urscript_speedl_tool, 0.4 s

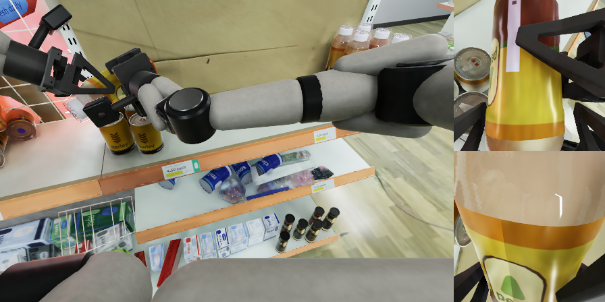R -214 231 445, -64 21 74, -27 -96 4, 68. L -251 226 396, 67 64 38, 71 -40 -59, 82. Base. Camera 422, -1 71 70, 100 2 0

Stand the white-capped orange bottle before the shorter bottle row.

speedl(in_tool([-0.003, 0.013, 0.000, -0.02, -0.01, 0.00]), a=5) # right
rq_move(109) # right
speedl(in_tool([-0.019, 0.002, -0.071, -0.05, -0.04, -0.01]), a=5) # left
rq_move(18) # left
set_base([0.000, 0.000, 0.000])
